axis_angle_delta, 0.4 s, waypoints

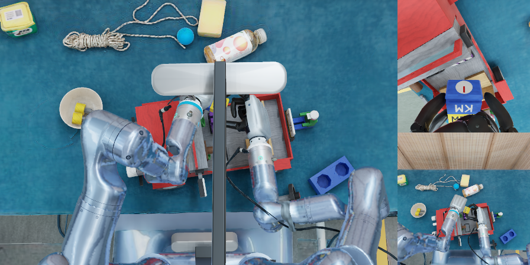R 410 -40 183, 37 93 1, 93 -37 0, 39, tips -33 96 116, -52 126 135, -53 87 95, -55 85 65, -70 83 53. L 427 -1 187, -13 -32 -94, 93 -36 0, 46, tips 24 96 122, 45 129 140, 38 76 82, 48 75 63, 62 70 51. Camera 49 14 1346, 25 0 -97, 0 -100 0

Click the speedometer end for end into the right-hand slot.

right position: 0.5 -0.5 -1.5; rotation: 0.13 -0.29 0.95 3.7; gripper: 0.0
left position: 0.0 0.5 2.5; rotation: -0.99 -0.04 -0.12 3.9; gripper: 5.2; thumb: 0.0 0.0 -0.1; index: 0.0 -0.1 0.0; ring: 0.0 0.0 0.0; little: 0.0 0.0 0.0
